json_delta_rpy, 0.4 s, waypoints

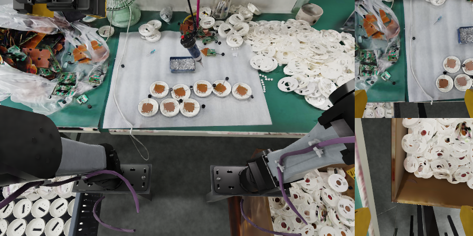R 66 -439 274, 2 -3 -100, -100 -6 -1, 83. L 279 228 523, 48 -2 -88, -2 -100 1, 93. Camera -85 9 768, 45 1 -89, 2 -100 0

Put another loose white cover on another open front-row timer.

{"right": {"position": {"x": 150.5, "y": 61.9, "z": 11.4}, "rotation": {"roll": -11.4, "pitch": -0.3, "yaw": -3.4}}, "left": {"position": {"x": -0.1, "y": -0.1, "z": 0.1}}}
